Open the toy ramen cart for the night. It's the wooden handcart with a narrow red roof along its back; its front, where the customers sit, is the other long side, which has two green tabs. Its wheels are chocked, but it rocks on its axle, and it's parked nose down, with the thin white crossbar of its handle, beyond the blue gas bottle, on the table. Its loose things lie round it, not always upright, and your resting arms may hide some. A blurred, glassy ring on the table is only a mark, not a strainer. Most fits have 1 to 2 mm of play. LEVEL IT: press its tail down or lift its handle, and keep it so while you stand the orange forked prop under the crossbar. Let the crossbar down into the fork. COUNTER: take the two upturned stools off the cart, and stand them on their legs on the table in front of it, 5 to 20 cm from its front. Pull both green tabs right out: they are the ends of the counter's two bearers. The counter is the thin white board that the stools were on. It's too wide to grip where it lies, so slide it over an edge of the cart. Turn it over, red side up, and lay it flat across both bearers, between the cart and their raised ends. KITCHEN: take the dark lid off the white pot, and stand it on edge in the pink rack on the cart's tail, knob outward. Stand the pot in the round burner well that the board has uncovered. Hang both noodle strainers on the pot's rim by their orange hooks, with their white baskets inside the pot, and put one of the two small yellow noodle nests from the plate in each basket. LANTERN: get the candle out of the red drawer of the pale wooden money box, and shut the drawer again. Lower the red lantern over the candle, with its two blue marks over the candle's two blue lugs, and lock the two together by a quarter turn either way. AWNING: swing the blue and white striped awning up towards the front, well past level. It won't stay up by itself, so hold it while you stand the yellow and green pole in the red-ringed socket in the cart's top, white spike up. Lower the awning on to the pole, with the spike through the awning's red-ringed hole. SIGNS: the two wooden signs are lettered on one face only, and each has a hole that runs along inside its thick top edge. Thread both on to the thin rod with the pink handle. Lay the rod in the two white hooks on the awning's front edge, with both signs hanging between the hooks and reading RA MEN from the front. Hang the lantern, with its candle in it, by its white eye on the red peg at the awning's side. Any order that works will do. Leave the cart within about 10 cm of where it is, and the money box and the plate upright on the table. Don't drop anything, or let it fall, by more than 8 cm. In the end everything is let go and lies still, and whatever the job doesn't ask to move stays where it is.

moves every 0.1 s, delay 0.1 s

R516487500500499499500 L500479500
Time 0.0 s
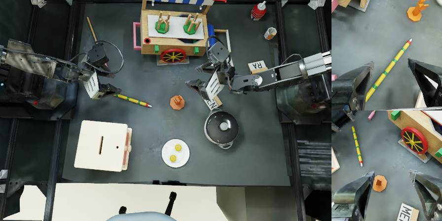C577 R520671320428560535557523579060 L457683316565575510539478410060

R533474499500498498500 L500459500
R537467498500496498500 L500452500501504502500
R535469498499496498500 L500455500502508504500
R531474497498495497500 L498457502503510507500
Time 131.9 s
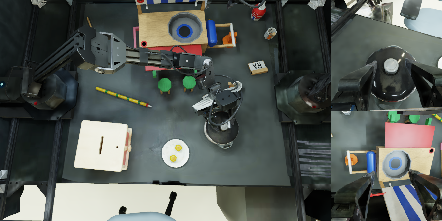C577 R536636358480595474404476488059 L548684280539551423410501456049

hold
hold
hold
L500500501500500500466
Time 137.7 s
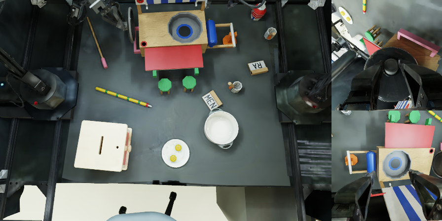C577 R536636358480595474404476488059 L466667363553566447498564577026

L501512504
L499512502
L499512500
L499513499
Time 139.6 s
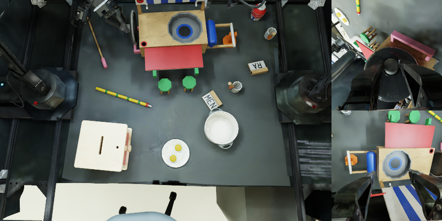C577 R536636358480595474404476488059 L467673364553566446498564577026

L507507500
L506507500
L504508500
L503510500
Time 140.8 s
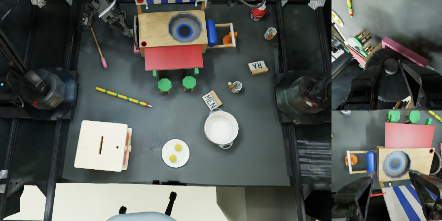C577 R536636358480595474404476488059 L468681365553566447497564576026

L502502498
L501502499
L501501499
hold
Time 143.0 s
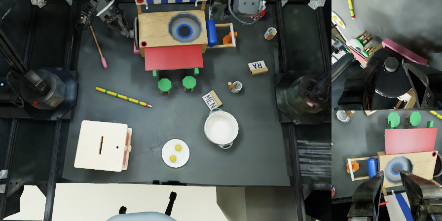C577 R536641350480596478402479494027 L466679366553565446499565576038

R502522466503507496500 L488482515
R501523466502507497500 L493487510
R501524466502507496500 L497492507
R501523467502507496500 L499495504
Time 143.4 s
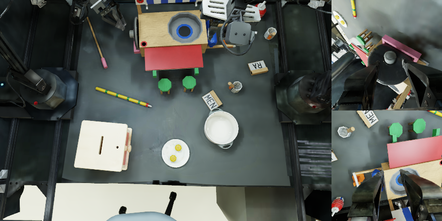C577 R536649336483597483401483505027 L463676369553565446498565576038

R502524466503507496500 L500495504
R502524466503507496500 L500495504
R501523467503506496500 L500495503
R501524466503506496500 L499496503
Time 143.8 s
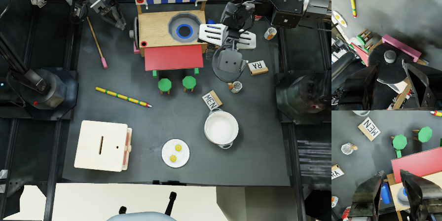C577 R535656324486598487402488514027 L463675370553565446498564577038

R502524466503507496500 L499498502
R502524467502507496500
R502525467502506496500
R501526466503507496500
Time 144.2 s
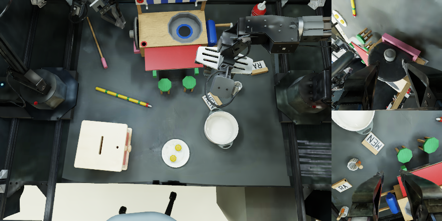C577 R535662312488599491403490523027 L463674370553566447498564577038

R502527467503506495500
R502528466503506495500
R502528466503507495500
R502527468503506495500
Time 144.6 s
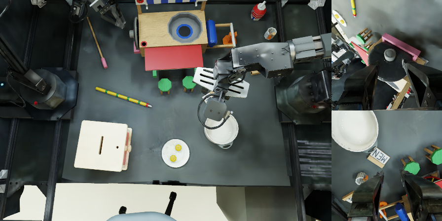C577 R535670300491599495406493533027 L463674370553566447498564577038

R502525471502505495500
R502522476502505496500
R502519481502504497500
R501515483502503498500
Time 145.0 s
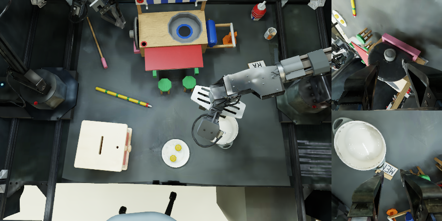C577 R535676290495600497408497539027 L463674370553566447498564577038

R500513486502502498500
R500511489502502498500
R499508492
R498509495
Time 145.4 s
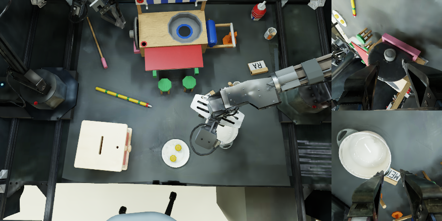C577 R536679286498600499409498542027 L463674370553566447498564577038

R498510498
R498511499
R499512500
R501510500
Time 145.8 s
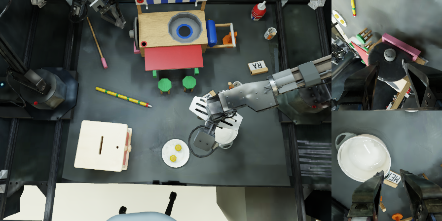C577 R535681286497600499409498542027 L463674370553566447498564577038

R502508500
R502507500
R503507501
R503506501
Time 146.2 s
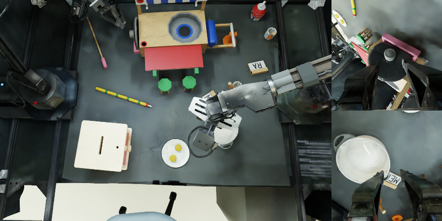C577 R535682286497600499409497542027 L463674370553566447498564577038

R502504500
R501503500
hold
hold
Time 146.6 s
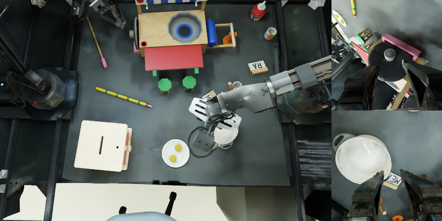C577 R535683286497600499409498542027 L463674370553566447498564577038

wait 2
R500508500500501499500
R500515500
R500515500500502499500
R500513500
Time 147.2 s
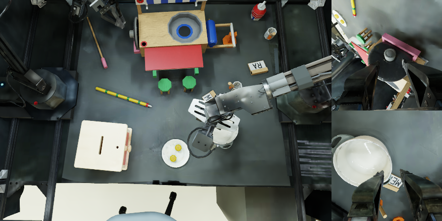C577 R535687286499600500410499543027 L463674370553566447498564577038

R500512500
R500511500
R500510500
R499508500
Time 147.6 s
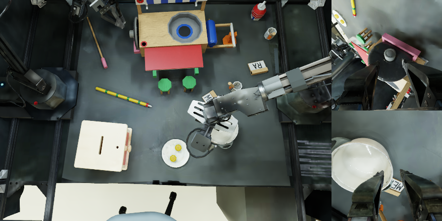C577 R535691286499600500410499543027 L463674370553566447498564577038

R500508500
R500509500
R500506500
R500503500
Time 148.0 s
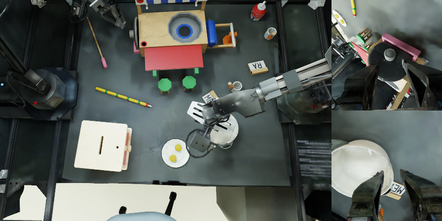C577 R535693286499600499410499543027 L463674370553566447498564577038

hold
hold
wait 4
R500500501500500500473
R500500500500500500473
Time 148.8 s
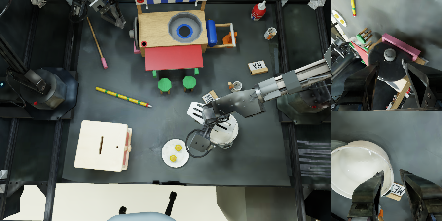C577 R535694286499600499410499543020 L463674370553566447498564577038

R500500500500500500488
hold
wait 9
R500485500
R500470501
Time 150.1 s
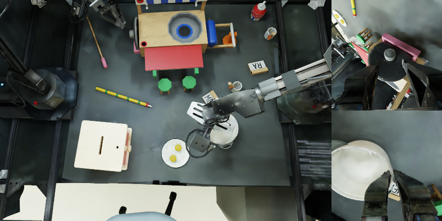C577 R536694286499600500410499543004 L463674370553566447498564577038

R492458515500493501497
R482452529499486503497
R478452541499484503497
R477451545499485503497
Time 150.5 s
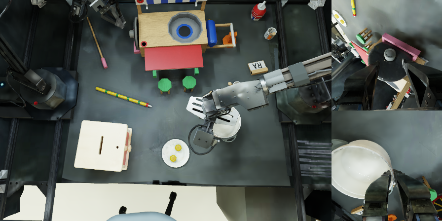C577 R534683291501600500405501531004 L463674370553566447498564577038

R478450543499485503497
R478450541499484503497
R478450542499484503497
R479451543499484503497
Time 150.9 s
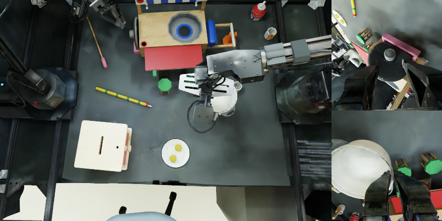C577 R527669306501600499400501510004 L463674370553566447498564577038

R479455545500483502497
R479460545500482501497
R481467543500483501497
R482473541500485501497
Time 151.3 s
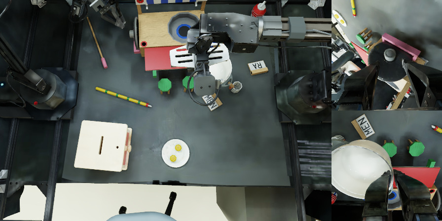C577 R520656321500600499401500486004 L463674370553566447498564577038

R486479533500489501497
R486485534500488501497
R485488536500486502497
R487491532500489502497
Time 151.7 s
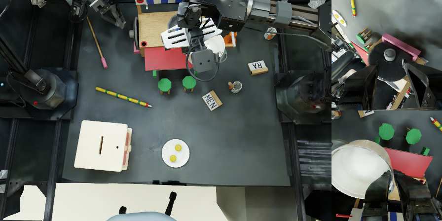C577 R514651334501600498406500465004 L463674370553566447498564577038

R487497533500489501497
R486503535500487501497
R487504531500488501497
R490506529500491502497
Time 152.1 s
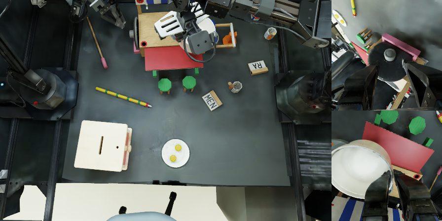C577 R510653343501600498412500452004 L463674370553566447498564577038

R492506524501493502497
R492506520501494502497
R493504517501494502497
R495502516501496502497
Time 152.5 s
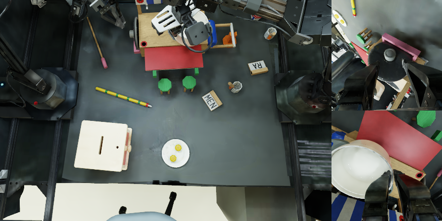C577 R508658350502600498417500444004 L463674370553566447498564577038

R496499514501497502497
R497497512501498502497
R498497511
R499497509
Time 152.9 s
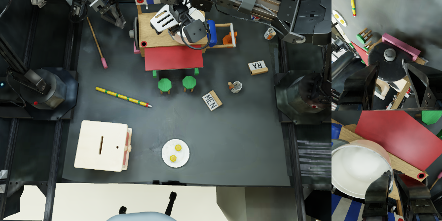C577 R506661353502600498420500440004 L463674370553566447498564577038

R499499509
R500500508
R502499507
R502497506
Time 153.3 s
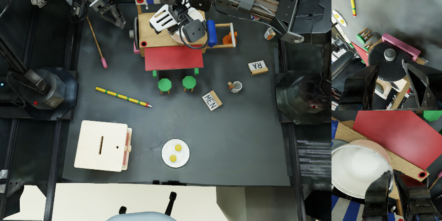C577 R505663354501600498420499440004 L463674370553566447498564577038

R502495505
R503494505
R503494505
R502494505
R502494504
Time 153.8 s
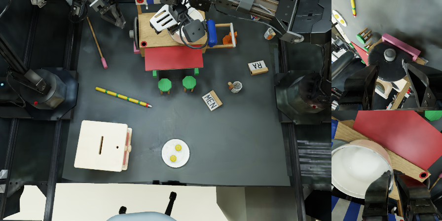C577 R506663355501600498420499440004 L463674370553566447498564577038

R501494502
R500495500
R500495500
R500495500
R500495500
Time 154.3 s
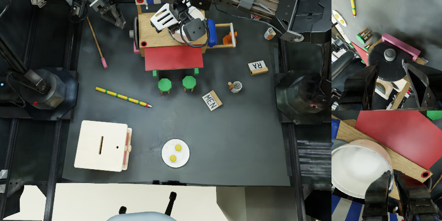C577 R506663356501600498420500440004 L463674370553566447498564577038

R500497500
hold
hold
hold
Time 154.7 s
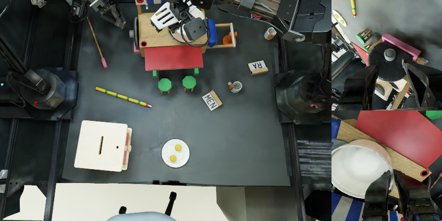C577 R506662356500600498420499440004 L463674370553566447498564577038

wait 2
R500503505502500497497
R499506510504501494497
R498511509503501495497
R498518506501500497497
R498518504
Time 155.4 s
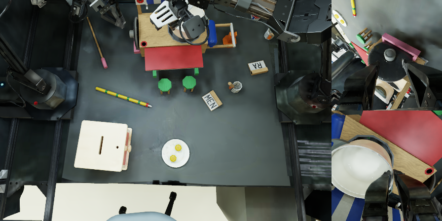C577 R506662359503600502420504441004 L463674370553566447498564577038

R499519502
R500518502
R500519501500500497497
R500519501500500497497
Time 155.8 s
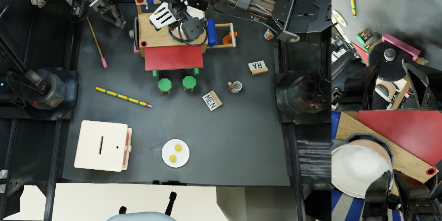C577 R505665359502600503420504441004 L463674370553566447498564577038

R501518501
R501517500
R501516500
R500514500
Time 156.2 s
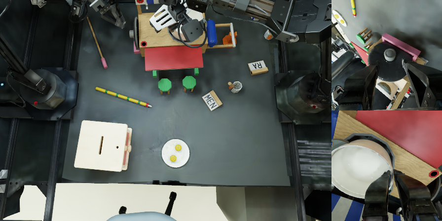C577 R506667360503600503420504441004 L463674370553566447498564577038

R500512500
R501511500
R501511500
R501511500
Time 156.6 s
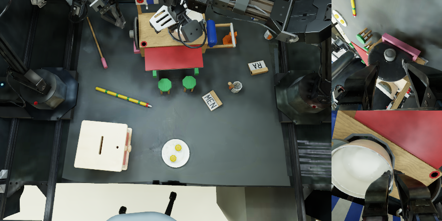C577 R505668360503600503420505441004 L463674370553566447498564577038

R501508500
R500504500
R500502500
hold
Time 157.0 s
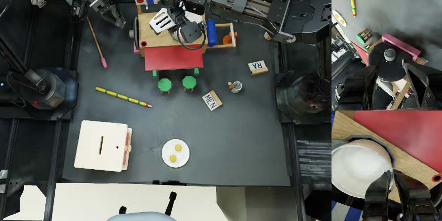C577 R506670360505600503420506441004 L463674370553566447498564577038

hold
hold
R500500500500500500514
R500500500500500500514
R500500500500500500510
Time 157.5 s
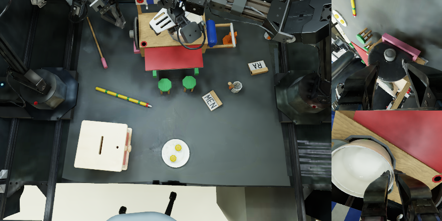C577 R506670360505600503420506441015 L463674370553566447498564577038

hold
hold
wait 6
R500489499500500500518
R499477499500500500518
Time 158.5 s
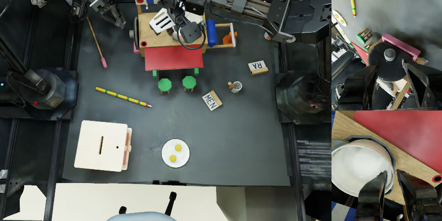C577 R506670360505600503420506441020 L463674370553566447498564577038

R498469499500500501509
R497467498
R509478488504502499500
R520490478508504498500
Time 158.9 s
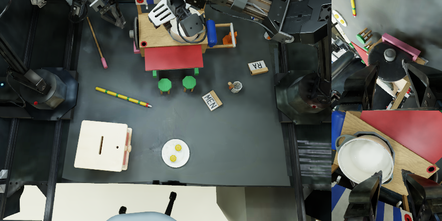C577 R507661360507600503418507443033 L463674370553566447498564577038

R521493474509503498500
R522493469510502499500
R526496469510503498500
R527498471510503498500
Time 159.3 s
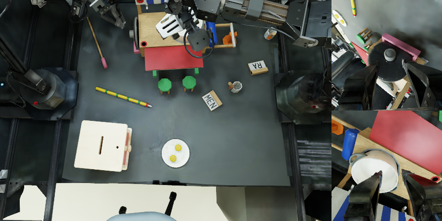C577 R515661350511598514416517449033 L463674370553566447498564577038

R527500471511502498500
R528502471511503498500
R527503472510503498500
R527506472510502497500
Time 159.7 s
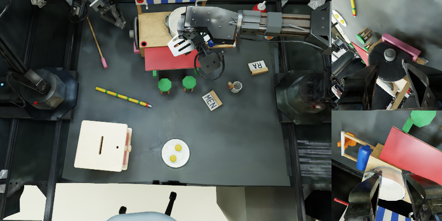C577 R525663341516595525414526457033 L463674370553566447498564577039

R528508472511503497500
R526508473510502497500
R526510472510502497500
R527512473510503497500
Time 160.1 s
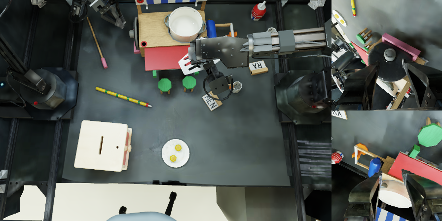C577 R534666331522591536413534466033 L463674370553566447498564577039

R526512474510502497500
R527514474510502496500
R528515473510502496500
R526515475509502496500
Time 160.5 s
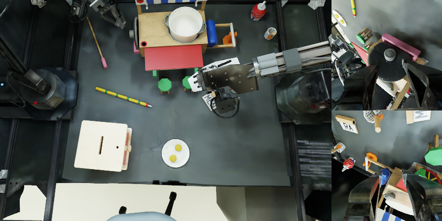C577 R543672322527585545412541475033 L463674370553566447498564577039

R523514478508502497500
R521514481507502497500
R518514485506501496500
R515513487505500496500
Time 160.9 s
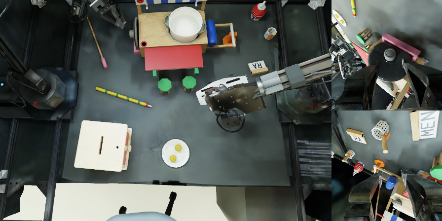C577 R549675315530581551412544482033 L463674370553566447498564577039

R513511490505500496500
R511509491504500497500
R509508493503500497500
R508509497502499497500
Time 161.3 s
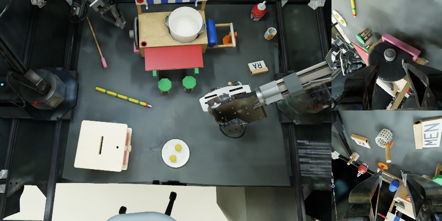C577 R552678312532578554412546486033 L463674370553566447498564577039

R507509501501499497500
R506510503
R506510504
R505508504
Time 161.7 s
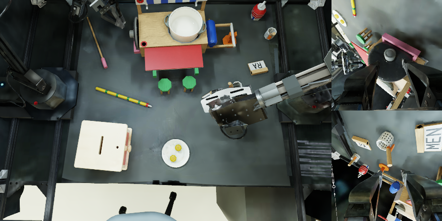C577 R553680312533578554413547485033 L463674370553566447498564577039

R504505503
R503504502
R503504502
R503504502
R504504502
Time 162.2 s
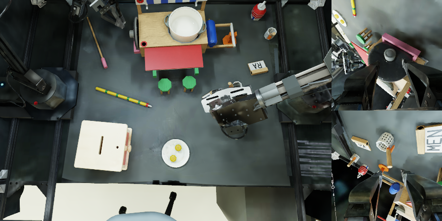C577 R554681313533577554413547485033 L463674370553566447498564577039

R503503501
hold
hold
hold
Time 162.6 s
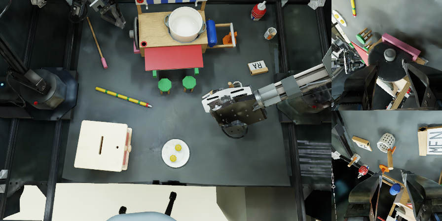C577 R554681313534577555414548485033 L463674370553566447498564577039

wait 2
R503506505
R505511509
R505510509500499500500
R504510508
R504509507
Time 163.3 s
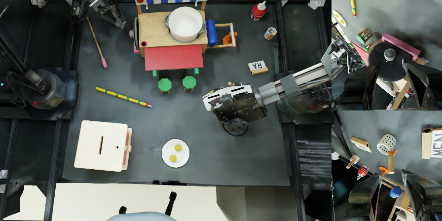C577 R556685316533577555414548484033 L463674370553566447498564577039

R503508506
R503507505
R503507505
R503507505
